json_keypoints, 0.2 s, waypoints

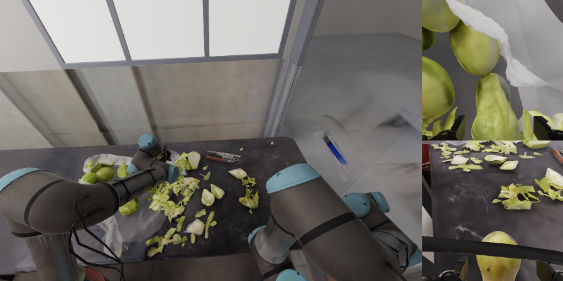R 283 -484 107, 23 60 -77, 93 -36 0, 87. L 630 174 82, 22 -9 -97, 90 -37 24, 87. Camera -44 -50 974, 70 -5 -71, -8 -100 -1
{"right": {"points": [255.7, -556.1, 199.2, 233.3, -464.9, 107.3, 333.3, -503.2, 107.2]}, "left": {"points": [603.0, 185.4, 198.9, 677.6, 154.2, 95.3, 581.6, 194.2, 69.6]}}

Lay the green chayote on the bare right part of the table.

{"right": {"points": [255.7, -556.0, 199.2, 233.0, -464.8, 107.3, 333.5, -503.3, 107.3]}, "left": {"points": [601.6, 185.7, 205.0, 676.4, 154.3, 101.4, 580.0, 194.5, 75.5]}}
